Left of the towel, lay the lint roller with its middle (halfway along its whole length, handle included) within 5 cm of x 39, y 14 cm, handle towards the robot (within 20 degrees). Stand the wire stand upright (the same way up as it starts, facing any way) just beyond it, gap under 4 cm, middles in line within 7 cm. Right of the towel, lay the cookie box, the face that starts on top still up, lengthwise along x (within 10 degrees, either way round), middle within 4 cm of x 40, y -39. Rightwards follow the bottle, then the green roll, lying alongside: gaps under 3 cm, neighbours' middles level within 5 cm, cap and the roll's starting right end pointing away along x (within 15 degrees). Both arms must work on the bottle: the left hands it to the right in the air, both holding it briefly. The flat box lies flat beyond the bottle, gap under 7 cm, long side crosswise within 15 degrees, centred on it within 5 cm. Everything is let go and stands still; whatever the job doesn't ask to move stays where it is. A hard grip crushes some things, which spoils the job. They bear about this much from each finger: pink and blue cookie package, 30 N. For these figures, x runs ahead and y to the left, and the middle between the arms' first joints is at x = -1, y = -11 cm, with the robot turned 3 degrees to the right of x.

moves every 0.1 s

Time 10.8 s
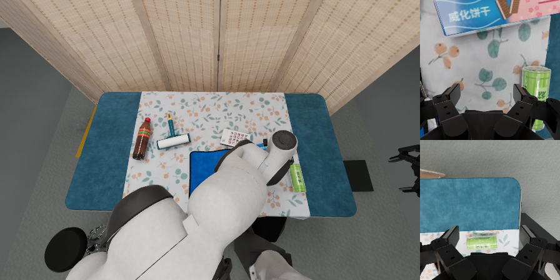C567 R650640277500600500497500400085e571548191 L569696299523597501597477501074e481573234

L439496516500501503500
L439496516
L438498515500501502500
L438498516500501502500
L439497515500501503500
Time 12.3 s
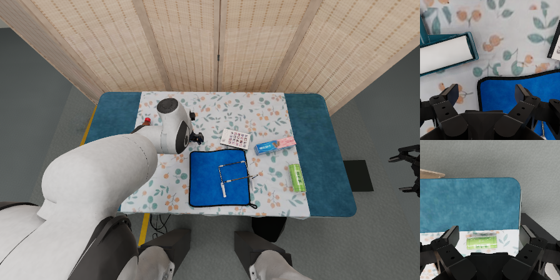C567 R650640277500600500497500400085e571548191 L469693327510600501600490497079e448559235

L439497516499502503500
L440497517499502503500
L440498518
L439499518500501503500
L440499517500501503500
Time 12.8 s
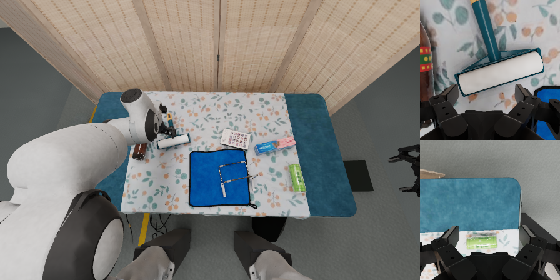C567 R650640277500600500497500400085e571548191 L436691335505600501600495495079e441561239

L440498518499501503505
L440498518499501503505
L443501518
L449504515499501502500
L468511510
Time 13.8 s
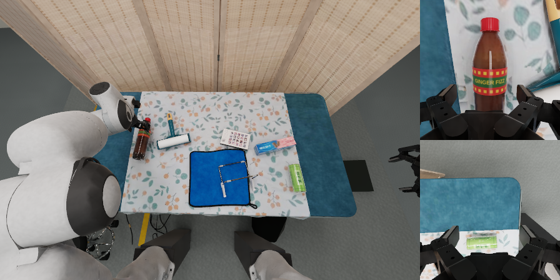C567 R650640277500600500497500400085e571548191 L404696345500600500600500494084e433569250

hold
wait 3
L502509498
L504519496
L503527497
L501527500
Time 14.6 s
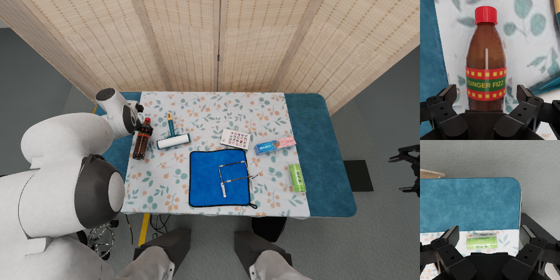C567 R650640277500600500497500400085e571548191 L405704343500600499600499494084e433571253

L499519501
L499514502
L500507502501500501460
L500503501501500501460
L500500500500500500460
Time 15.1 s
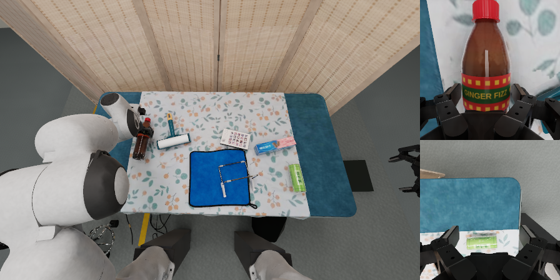C567 R650640277500600500497500400085e571548191 L405709343500600500600500493068e433574255

L500499499500500500460
L500486500500500500460
L500475500500500500460
L500458500500500500460
L499452499500500501460
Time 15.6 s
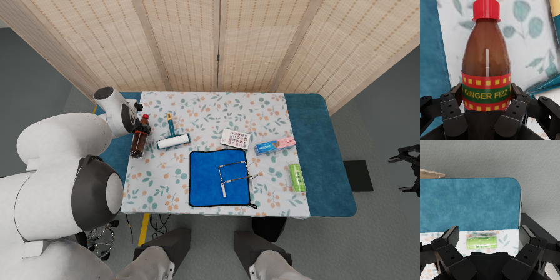C567 R650640277500600500497500400085e571548191 L405698344501600500600499493062e433569251

L499462498
L500474498
L499490499
L499496500
L499498500
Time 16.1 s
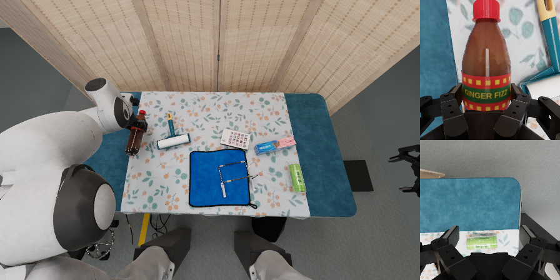C567 R650640277500600500497500400085e571548191 L405689343500600500600500493062e433565246

L499498500
L499498501
L500498501
hold
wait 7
R485503502500495502500 L513499494499499496490
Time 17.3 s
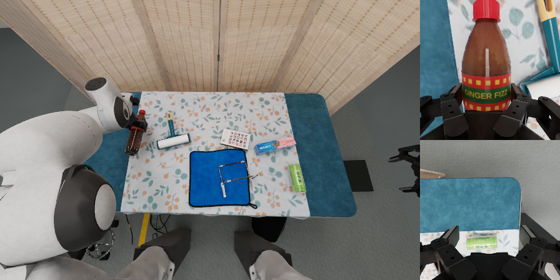C567 R649640277499600500499500400085e571548190 L405689343500600500600500494062e434564245

R471506504500491504500 L526498488499499493490
R451509506501486507500 L545496481500499488490
R444510505502483508500 L553496478500498486490
R438512505502482509500 L558497474500498484490
R436513506503481509500 L559496474500499484490
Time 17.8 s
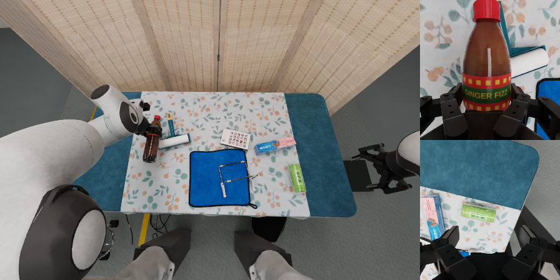C567 R622646280485599499528503404085e569548184 L431687332523597498597477497062e435559237

R435513507504480510500 L559496474500498484490
R436512507504480510500 L559495474500498484490
R437512507505480510500 L559495475500498484490
R436513507506480510500 L559495475500497483490
R436513507507480510500 L559495475501497484490
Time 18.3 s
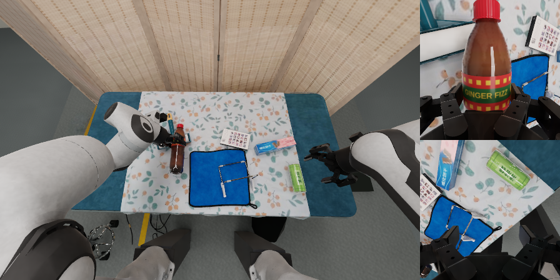C567 R587652284467594498561520424085e570549180 L463684319551586499586449500062e438554229

R436513507507480510500 L559496475501498484490
R436512508508481510500 L556496477501498485490
R436513508509481510500 L551496479501497486490
R437514507510482510500 L536497486501497490490
R436514508510483510500 L525498489500498493490
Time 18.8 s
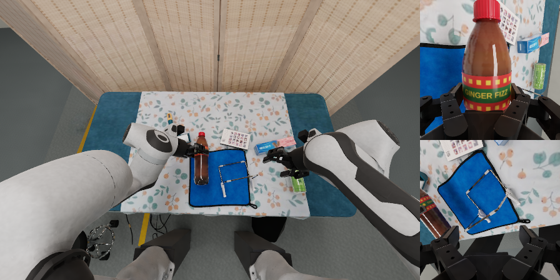C567 R552659287451587497579543456085e573549183 L489682308569572501572431502062e441553224

R436513509510484510500 L510499497500499497490
R436513509510484510500 L502499500
R437514509511485510500
R437514509511487511500
R442512508510489510500
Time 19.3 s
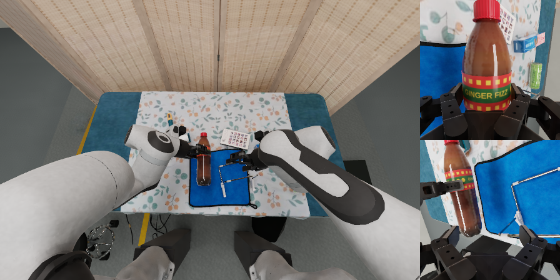C567 R518665290436577497577563489085e569548196 L491682307570571501571430502062e441553224

R448510508509491509500
R461507507507494507500
R470506505506496505500
R487503503503498502500
R496500501
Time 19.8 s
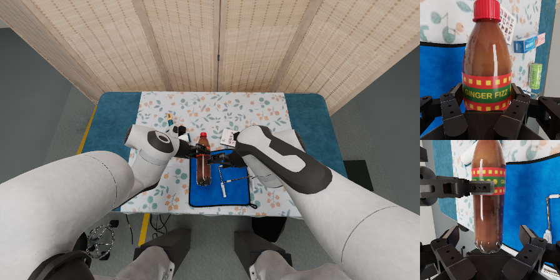C567 R501669293429571498571571502085e561548205 L490682307570571501571430502062e441553224

R502499500
hold
R501500498
hold
hold
hold
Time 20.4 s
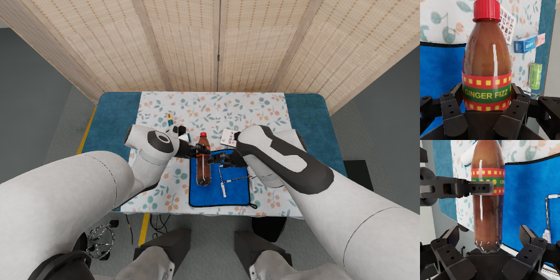C567 R502668293430571498571571502085e561548206 L490682307570571502571430502062e441553224

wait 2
R490509500
R480518499
R472528501
R471530503
R478521503
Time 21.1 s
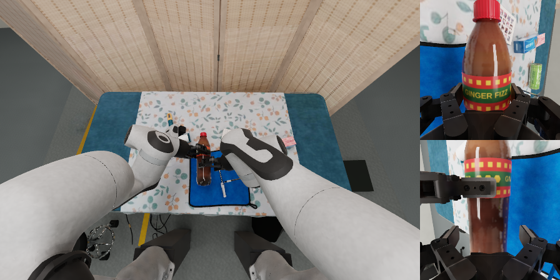C567 R491679292430571497571570502085e552550213 L490682307570571502571430502062e441553224

R485515502
R494505502501501501460
R498502502501501501460
R500501502501501500460
R500501501500500500460
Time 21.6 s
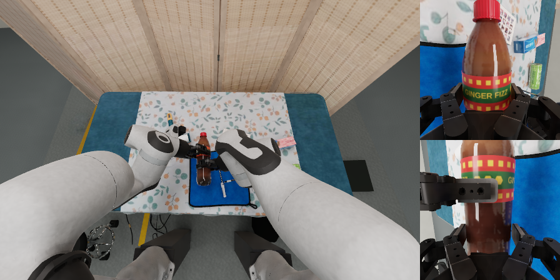C567 R489681292429571498571571502062e549551215 L490682307570571502571430502062e441553224

R499501500500500500460
R500502500500500500460
R500502500500500499460
R500502500500500499460
hold
hold
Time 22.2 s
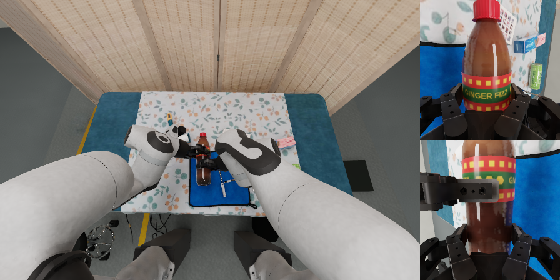C567 R488681292429571498571571502059e549551215 L490682307570571502571430502062e441553224

L501500500500500499523
L501500500500500499523
L501500500500500500523
L500500500500500500517
R498495501 L489493499500500501509
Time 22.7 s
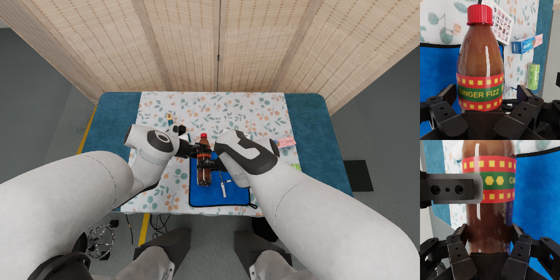C567 R489683292430572498572570502059e548552216 L491680308571570502570429502085e440552223

R498494502 L480487498
R500496501 L465476503500500502500
L457473506499500504500
R501487500 L457496524497498512493
R500474500 L464519539496497518493
